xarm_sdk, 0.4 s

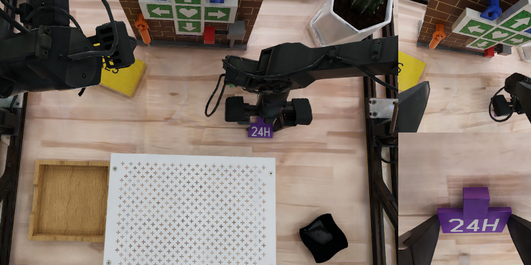R 3 -160 13, -39 1 -92, 0 -100 -1, 59. L 80 130 288, 50 -40 -77, 0 -89 46, 75. Camera -116 -12 742, 14 0 -99, 3 -100 0
right.set_servo_cartesian([3.0, -160.2, 13.3, -179.6, 23.0, 0.0])
right.set_gripper_position(631)
left.set_servo_cartesian([80.0, 129.9, 288.0, 149.0, -26.5, 14.8])
left.set_gripper_position(799)

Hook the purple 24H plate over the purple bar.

right.set_servo_cartesian([11.7, -151.3, 51.6, -180.2, 17.2, 0.2])
right.set_gripper_position(564)
left.set_servo_cartesian([80.1, 130.0, 288.2, 149.0, -26.5, 14.8])
left.set_gripper_position(812)
